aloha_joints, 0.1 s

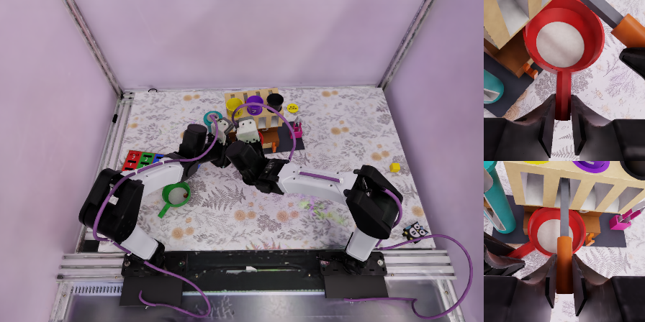R joints 58 98 67 -3 51 17, 336 -2 181, 93 3 -36, 11 -97 19, 18. L joints -26 90 45 12 23 0, 342 65 117, 53 -69 -49, -69 -68 22, 17. Camera -180 15 967, 50 2 -86, 0 -100 -2
[-0.462, 1.571, 0.794, 0.202, 0.397, -0.008, 0.20, 1.019, 1.718, 1.162, -0.060, 0.885, 0.289, 0.21]

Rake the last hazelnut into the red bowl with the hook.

[-0.462, 1.571, 0.794, 0.202, 0.397, -0.008, 0.00, 1.033, 1.684, 1.123, -0.059, 0.884, 0.286, 0.00]
